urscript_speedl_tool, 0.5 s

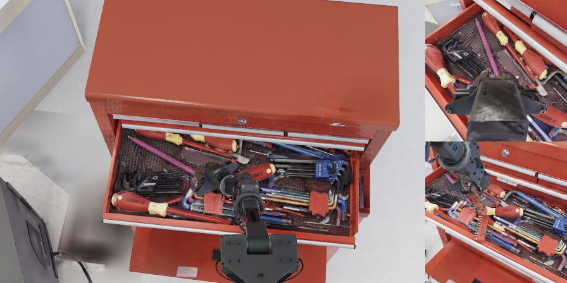R -13 1135 417, -45 74 51, 77 3 64, 21. Camera 1305, 0 92 39, 100 0 0

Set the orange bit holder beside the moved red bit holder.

speedl(in_tool([-0.159, 0.113, -0.081, -0.65, -0.14, 0.86]), a=5)
rq_move(255)
